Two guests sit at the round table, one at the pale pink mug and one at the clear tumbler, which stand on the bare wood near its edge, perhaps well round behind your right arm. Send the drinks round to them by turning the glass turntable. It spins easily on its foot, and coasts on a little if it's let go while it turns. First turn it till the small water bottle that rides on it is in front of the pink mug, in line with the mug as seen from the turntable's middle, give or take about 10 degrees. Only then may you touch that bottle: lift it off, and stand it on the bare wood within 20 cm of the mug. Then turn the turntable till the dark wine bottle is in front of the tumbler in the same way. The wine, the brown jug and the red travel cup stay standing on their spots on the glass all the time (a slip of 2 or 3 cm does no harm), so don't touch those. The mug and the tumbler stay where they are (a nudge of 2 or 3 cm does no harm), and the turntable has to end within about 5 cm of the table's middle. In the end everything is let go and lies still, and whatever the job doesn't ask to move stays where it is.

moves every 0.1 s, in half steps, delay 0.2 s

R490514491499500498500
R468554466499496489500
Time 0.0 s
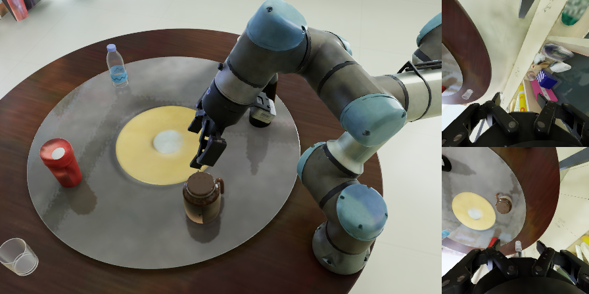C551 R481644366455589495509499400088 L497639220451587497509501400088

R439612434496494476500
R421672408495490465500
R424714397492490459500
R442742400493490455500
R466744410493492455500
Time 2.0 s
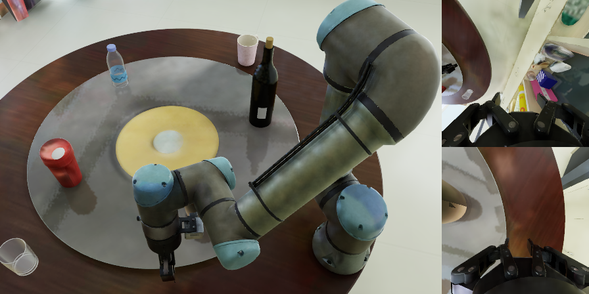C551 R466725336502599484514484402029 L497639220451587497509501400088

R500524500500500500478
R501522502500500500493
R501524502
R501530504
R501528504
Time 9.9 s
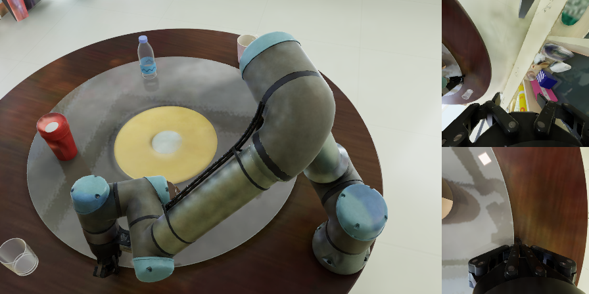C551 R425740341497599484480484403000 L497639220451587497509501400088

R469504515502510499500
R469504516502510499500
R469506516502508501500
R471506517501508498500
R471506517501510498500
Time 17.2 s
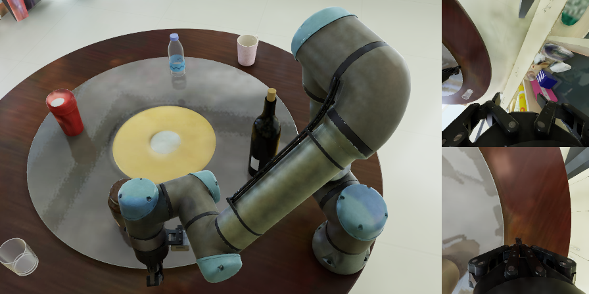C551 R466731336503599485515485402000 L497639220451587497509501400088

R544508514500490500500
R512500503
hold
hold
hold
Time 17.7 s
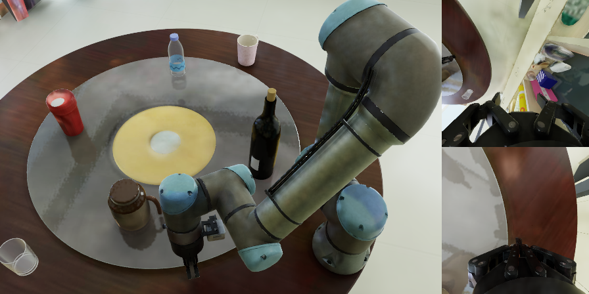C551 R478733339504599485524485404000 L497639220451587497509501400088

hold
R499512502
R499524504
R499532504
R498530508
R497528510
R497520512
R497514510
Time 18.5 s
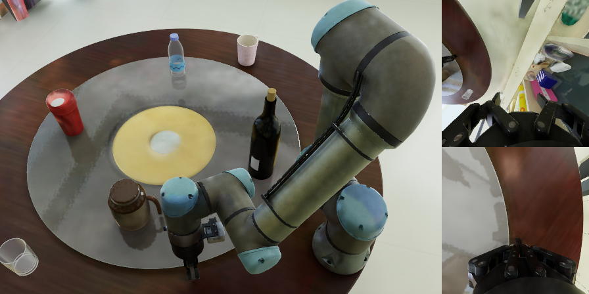C551 R478739340504599485525485404000 L497639220451587497509501400088

R497506510
R495504509
R494502507
R493502504
R489502503500504500500
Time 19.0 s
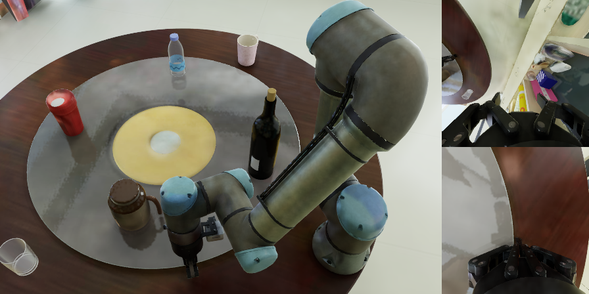C551 R477740342504599485525484404000 L497639220451587497509501400088

R487500503
R481500501500506500500
R479502501502506501500
R473502499502508501500
R469502500502508501500
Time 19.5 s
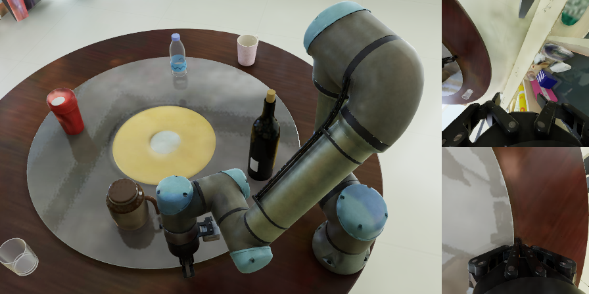C551 R474740341504599484522484404000 L497639220451587497509501400088

R465502499502508501500
R465502499500510500500
R467504499502510501500
R467502499500508500500
R467504501502508501500
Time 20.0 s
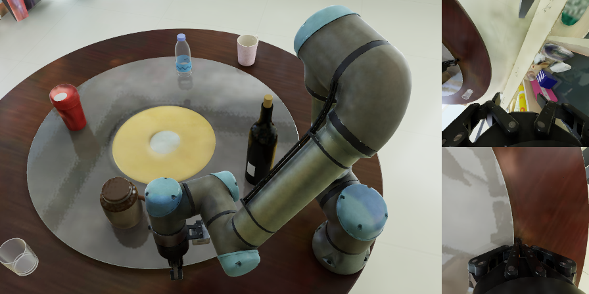C551 R466740340502599484515484403000 L497639220451587497509501400088

R467502501501508498500
R466504503502510499500
R466502503502510499500
R466504503502510501500
R468504504502510501500
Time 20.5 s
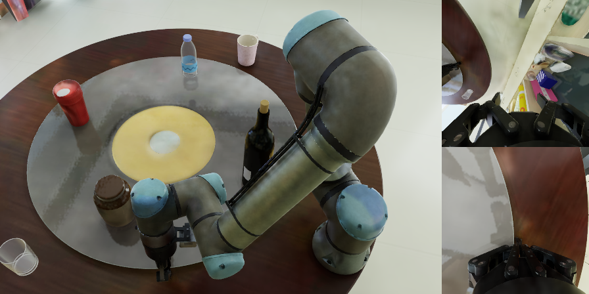C551 R460740339502599484510484402000 L497639220451587497509501400088

R466504503502508501500
R467504506502508501500
R465504505502508501500
R467502506500510500500
R465502505501510498500
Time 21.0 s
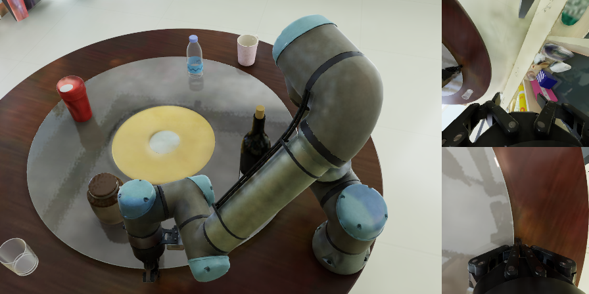C551 R452740339500599484503484401000 L497639220451587497509501400088

R467504506501510498500
R467504508502510499500
R467504508502510501500
R467504508502508501500
R464504509502508501500
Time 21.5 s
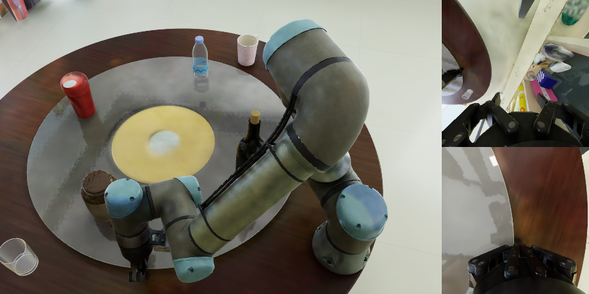C551 R445740339500599484496484401000 L497639220451587497509501400088

R466504510502508499500
R466504510502510499500
R468504510502510501500
R468504510502510501500
R468504510500510500500
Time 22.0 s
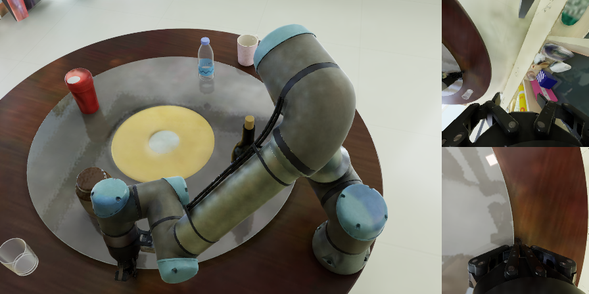C551 R437740339498599484490484402000 L497639220451587497509501400088

R466504512501510498500
R466504512501510498500
R468504512502508499500
R481504509
R483504510502506501500
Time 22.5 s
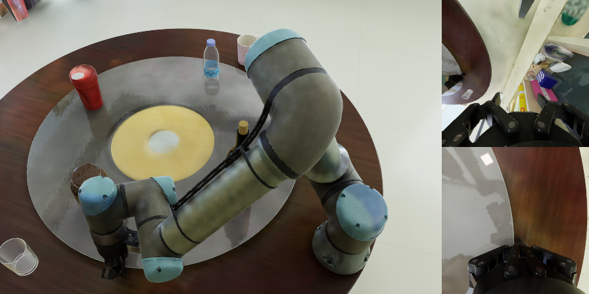C551 R430740340498599484484484403000 L497639220451587497509501400088

R483504510502506501500
R476504512502508501500
R476504512502506499500
R478504511501506498500
R482504512
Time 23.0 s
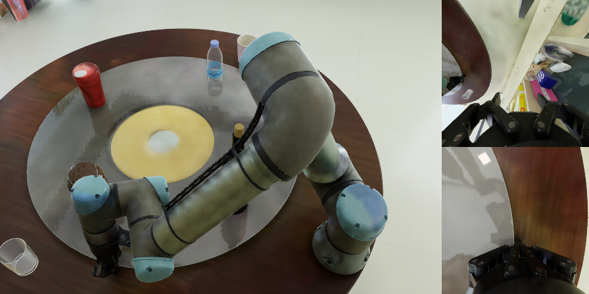C551 R426740341497599484480484403000 L497639220451587497509501400088

R485506510500506500500
R487506511
R487506511
R489506510502504499500
R491506510
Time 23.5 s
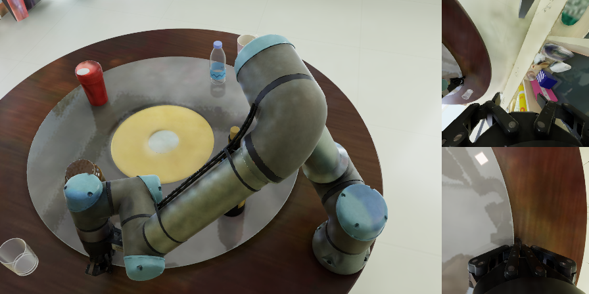C551 R422740342496599484477483404000 L497639220451587497509501400088

R492506508
R494504509
R494504509502502501500
R494504509
R494506509502504501500
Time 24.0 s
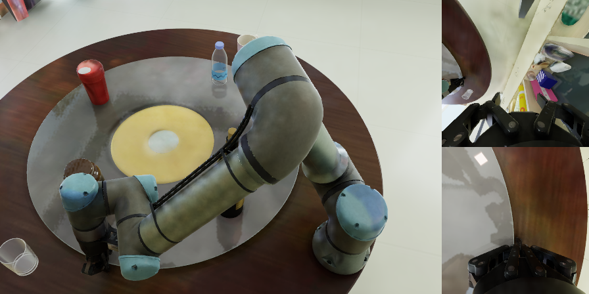C551 R420740342496599484475484404000 L497639220451587497509501400088

R495506509
R495506509
R495506509
R495506509501502498500
R495506509
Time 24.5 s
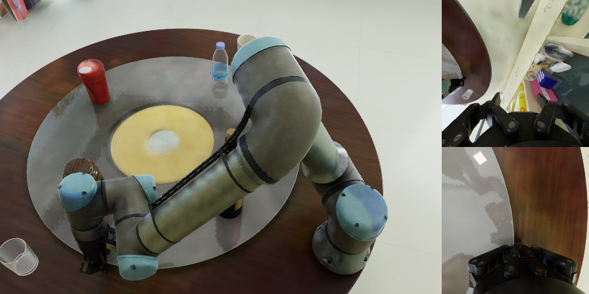C551 R418740343495599484474484405000 L497639220451587497509501400088

R495506509
R495506509502504499500
R495506509
R495506509
R498506508
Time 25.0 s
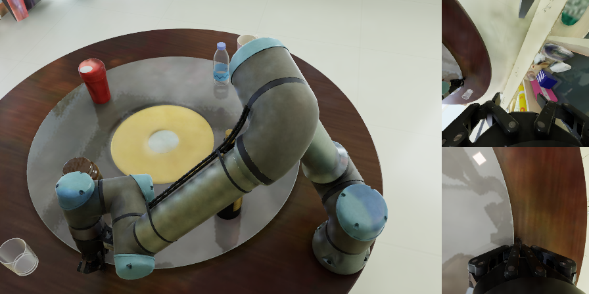C551 R417740343496599484473484405000 L497639220451587497509501400088

R500506508
R500506506
R500506506
R500506506
R500506506
R500506506
R502506507
R502506507
R502506507
R502504507
R502504507
R502506507
R502506507
R498504499
R496502491
R495492488
R495480486
R498472493
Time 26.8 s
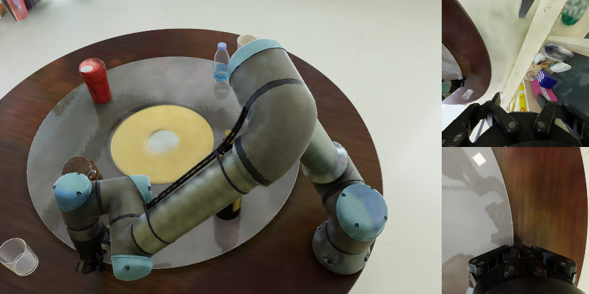C551 R416740342496599485472485405000 L497639220451587497509501400088

R497464495
R499464498
R497464497
R497470497
R496468499499500502540
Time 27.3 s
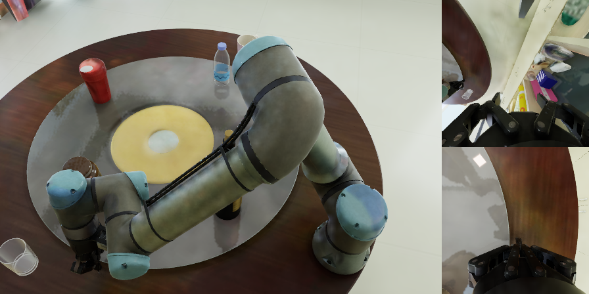C551 R416733341496599485472485405000 L497639220451587497509501400088

R498468499499500502540
R498464499500500500540
R499464498500500500540
R498474499500500500540
R498474499499500502540
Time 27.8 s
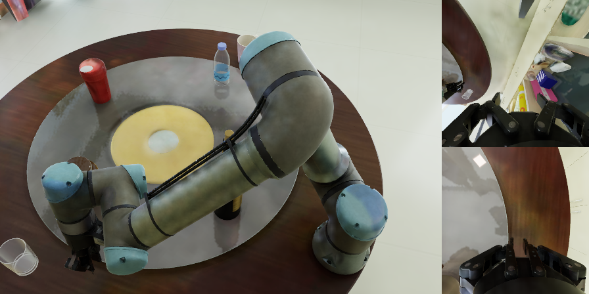C551 R416725341496599485472485405043 L497639220451587497509501400088

R498472499500500500538
R498464499500500500526
R498464499500500500514
R498474499
R498486499
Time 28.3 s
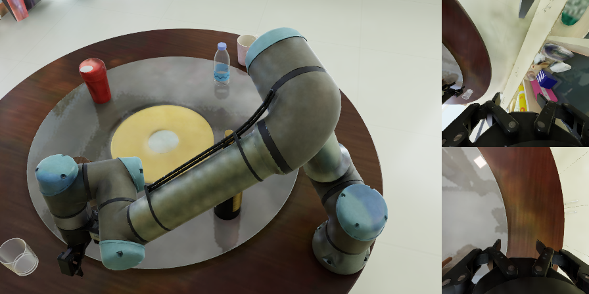C551 R416719341496599485472485405087 L497639220451587497509501400088

hold
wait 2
R491478516500504500500
R476430560500512500500
R463368614502524499500
R468328651502530499500
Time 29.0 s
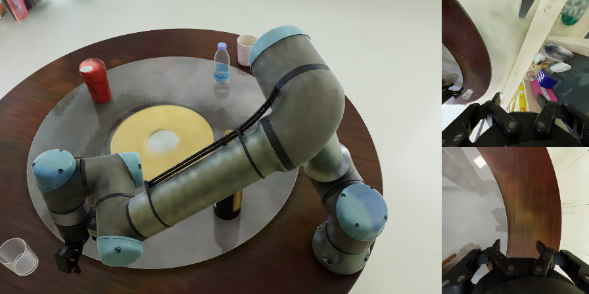C551 R413711347496599485468485406087 L497639220451587497509501400088

R484330651504528499500
R499378612502520501500
R502440554502510501500
R502486515
hold
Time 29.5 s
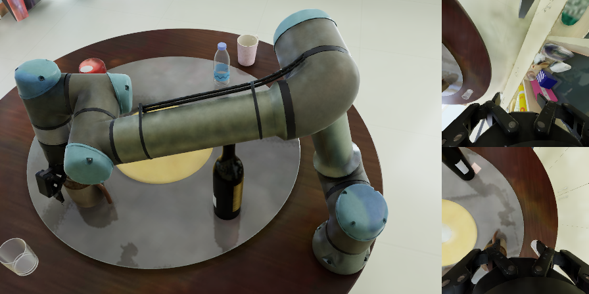C551 R411684371494599488453486413087 L497639220451587497509501400088

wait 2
R500500516501502498500
R499502560501512498500
R501502629502524499500
R511508698503536497500
R529506754505546495500
R556508794503554495500
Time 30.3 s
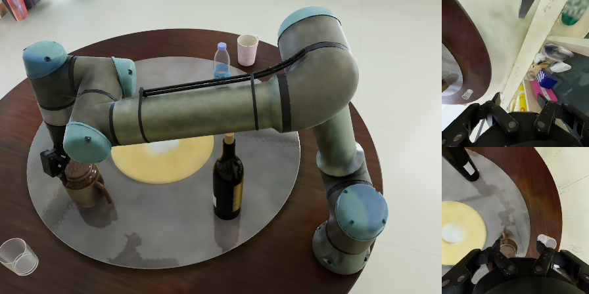C551 R411683390493599490443488419087 L497639220451587497509501400088

R544508698503538497500
R569510713503540497500
R604510745504548493500
R596508720503544495500
R618508710502544494500
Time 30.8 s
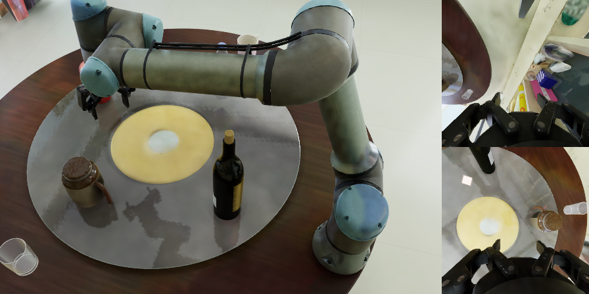C551 R426684446494600495417492444087 L497639220451587497509501400088

R653510725502548494500
R637508700502542494500
R646510674502540494500
R668510669502542494500
R652510650501536496500
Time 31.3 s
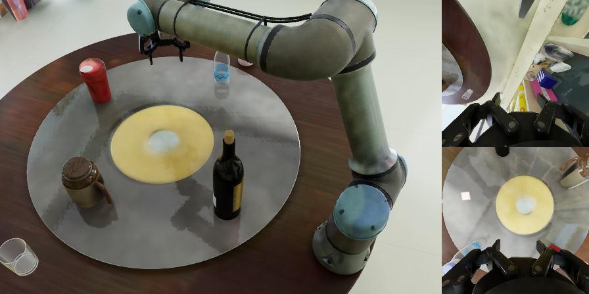C551 R452685488496600499404496473087 L497639220451587497509501400088

R640510618501530496500
R638508603499530496500
R663508618499536496500
R602508569499522498500
R546508529501508498500
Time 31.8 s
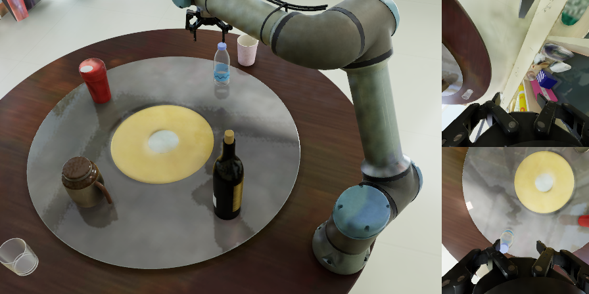C551 R492686522500600500400500504087 L497639220451587497509501400088

R511506507
R500504500
hold
hold
hold
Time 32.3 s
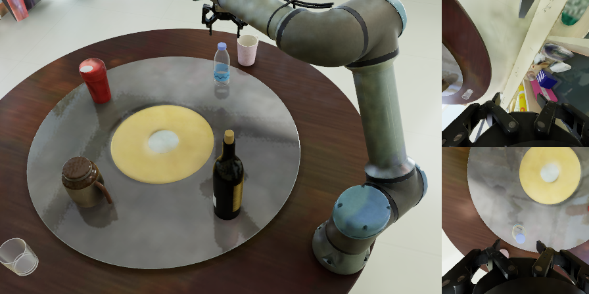C551 R496687524500600500400500506087 L497639220451587497509501400088

R495526503
R486570505
R484588504
R489562501
R498522499
R500506500
R500504500
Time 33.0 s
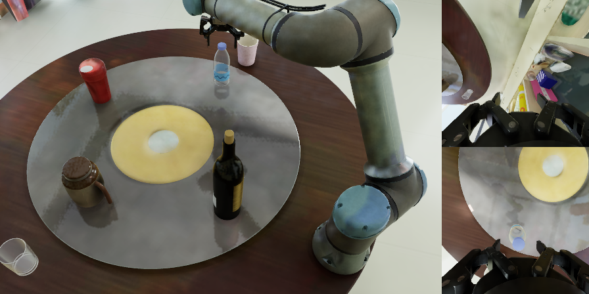C551 R494698525500600500400500506087 L497639220451587497509501400088

hold
hold
R500504500
R500504500
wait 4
R500500500500500500460
R500500500500500500460
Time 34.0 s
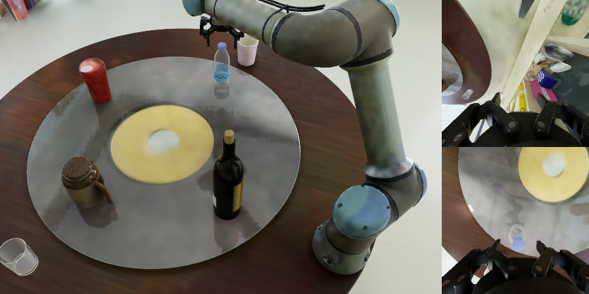C551 R494698525500600500400500506087 L497639220451587497509501400088

R500500500500500500460
R500500500500500500460
R500500500500500500460
R500500500500500500460
R500500500500500500463
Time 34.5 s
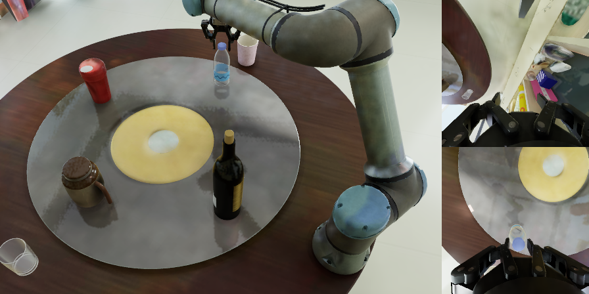C551 R494698525500600500400500506033 L497639220451587497509501400088

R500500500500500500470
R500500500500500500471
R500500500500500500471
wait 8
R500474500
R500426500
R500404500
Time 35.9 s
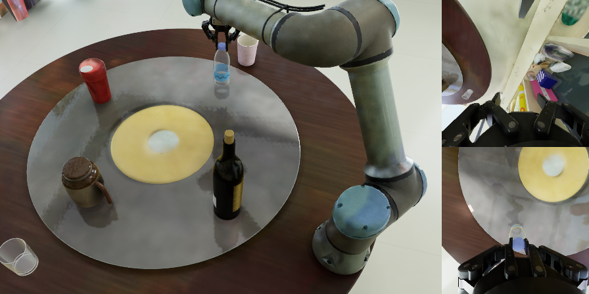C551 R494698525501600500400501506029 L497639220451587497509501400088

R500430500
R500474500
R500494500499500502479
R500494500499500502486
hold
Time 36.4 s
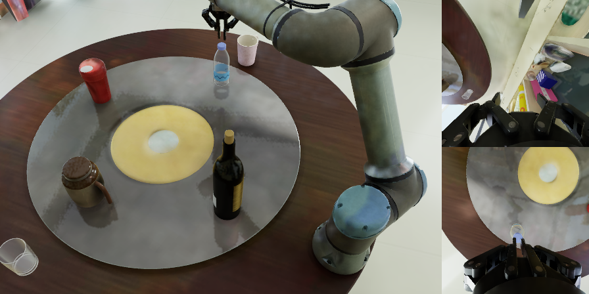C551 R494686525500600500400500506000 L497639220451587497509501400088

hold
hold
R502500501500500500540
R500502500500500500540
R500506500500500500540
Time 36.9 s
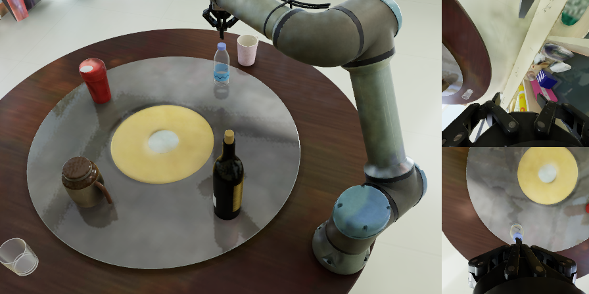C551 R494686525500600499400500506007 L497639220451587497509501400088

R500510500500500500540
R500518500500500500540
R500522500500500500540
R500518500500500500538
R500518500500500500526
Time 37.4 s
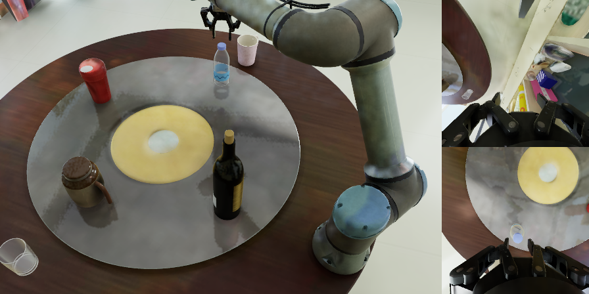C551 R494688525500600500400500506068 L497639220451587497509501400088

R500518500500500500514
R500522500
R500518500
R500518500
R501518498
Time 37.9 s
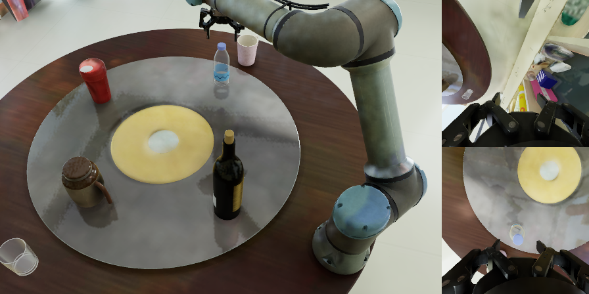C551 R494691525500600500400500506088 L497639220451587497509501400088

R501518498
R500516500
R500512500
R500512500
R500510500
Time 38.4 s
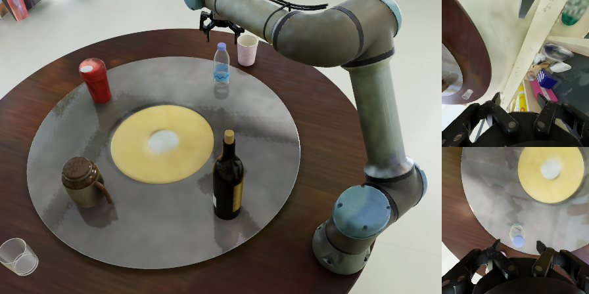C551 R494694525500600500400500506088 L497639220451587497509501400088

R500508500
R500510500
R500510500
R500510500
R500512500
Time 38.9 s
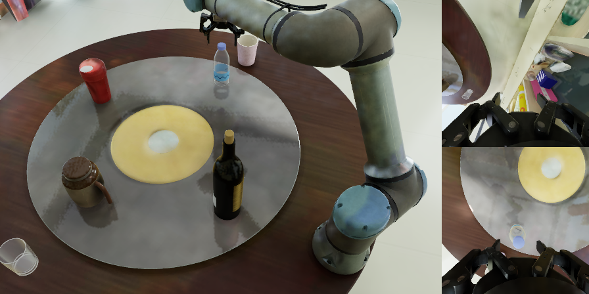C551 R494695525500600500400500506088 L497639220451587497509501400088

R500512500
R500510500
R501510498
R500508500
R500508500
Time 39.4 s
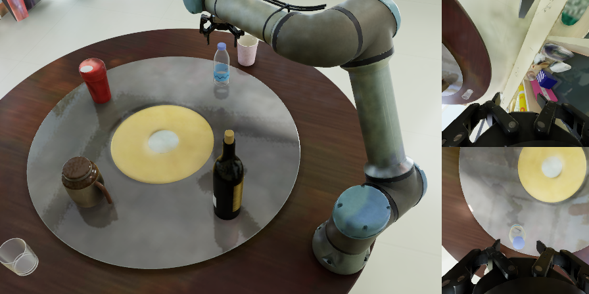C551 R494697525500600500400500506088 L497639220451587497509501400088

R500508500
R500510500
R500508500
R500506500
R500506500
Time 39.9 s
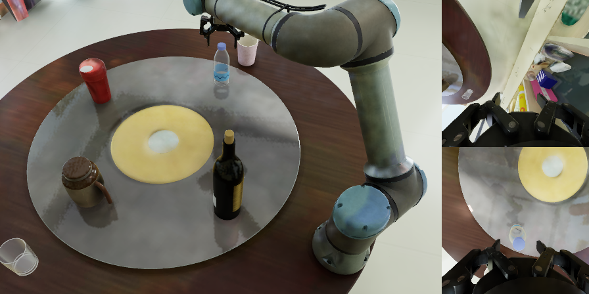C551 R494698525500600500400500506088 L497639220451587497509501400088

R500506500
R500504500
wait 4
R501502498500500500460
R501502498500500500460
R500500500500500500460
R499498502500500500460
R500498500500500500460
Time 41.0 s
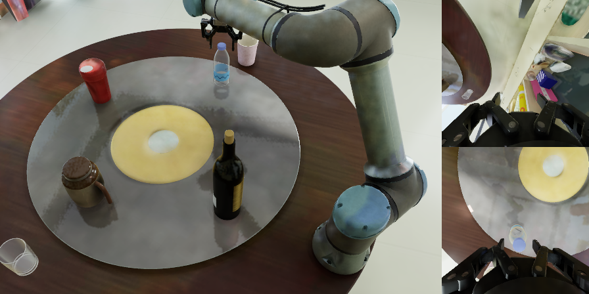C551 R494698525500600500400500506052 L497639220451587497509501400088

R500500500500500500460
R500498500500500500463
R500498500500500500470
R500498500500500500470
R500498500500500500470
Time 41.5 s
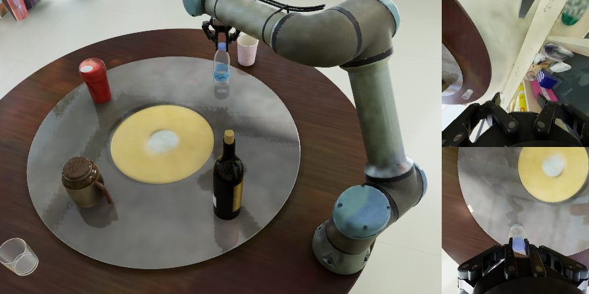C551 R494698525500600499400500506030 L497639220451587497509501400088

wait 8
R499474502
R499426502
R500406500
R501432498
R501476498
R500496500
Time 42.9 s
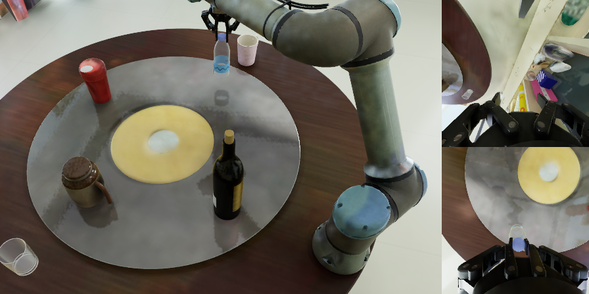C551 R494686525500600499400500506030 L497639220451587497509501400088

R500496500
R500496500
R500496500
hold
hold
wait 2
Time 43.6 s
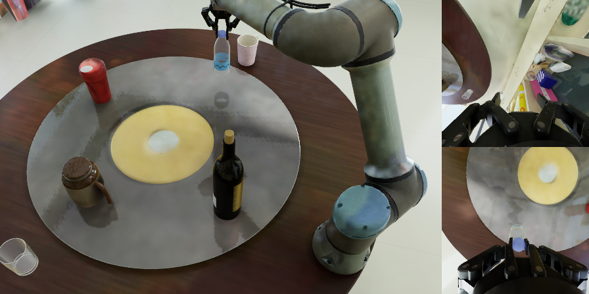C551 R494686525500600499400500506030 L497639220451587497509501400088

R530508518500506500490
R612530563500520500490
R713560609500538500490
R786584622501548498490
R695560575501532498490
R676552553498528499490
R622538533498520499490
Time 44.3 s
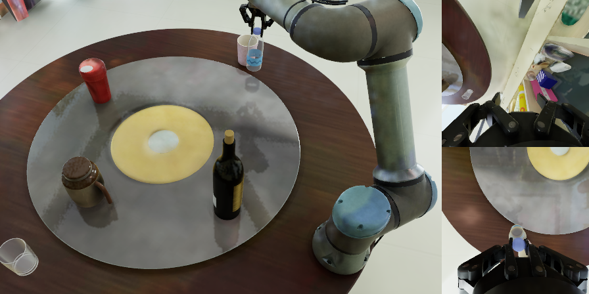C551 R537696544500600501405500531030 L497639220451587497509501400088

R607534526498516499490
R526514505
R501510498
R500508500
R500508500
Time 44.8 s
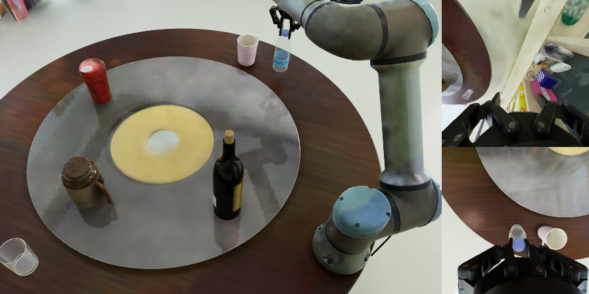C551 R551700548500600500408500538030 L497639220451587497509501400088

R500506500
hold
hold
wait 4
R500510500
R500526500
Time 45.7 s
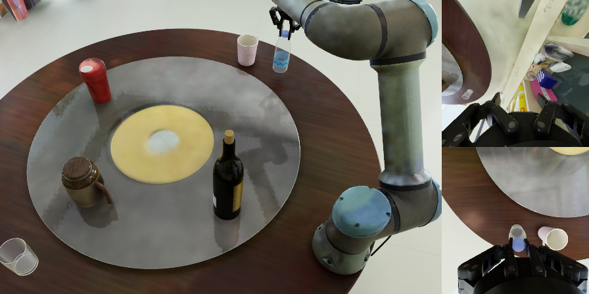C551 R551701548500600500408500538030 L497639220451587497509501400088

R500532500
R500522500
R500506500
hold
hold
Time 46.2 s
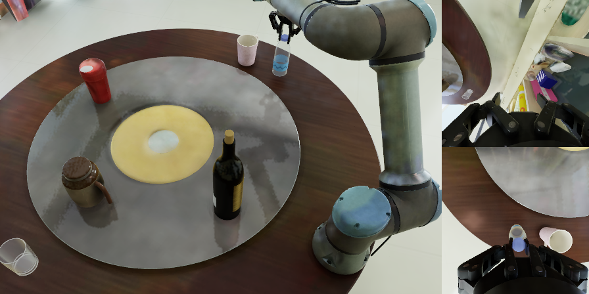C551 R551705548500600500408500538030 L497639220451587497509501400088

hold
R500500500500500500540
R500500500500500500540
R500500500500500500540
R500500500500500500540
R500500500500500500538
